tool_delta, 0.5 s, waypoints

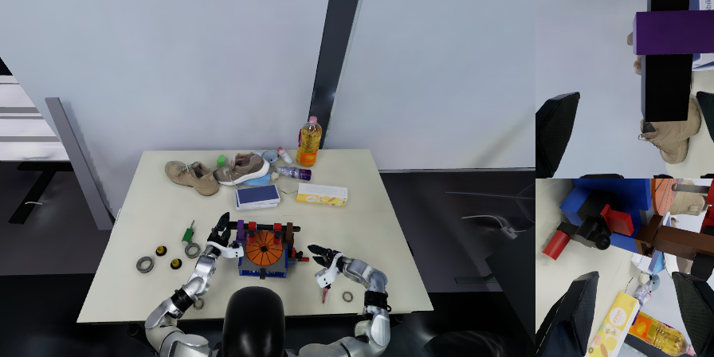R 183 867 423, -65 51 56, -45 -86 25, 52. L -107 814 502, 33 1 94, -2 100 -1, 85. Camera 987, 2 75 66, 100 -3 0

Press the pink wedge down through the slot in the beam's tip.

R512463480543510490492 L499503472501500499499
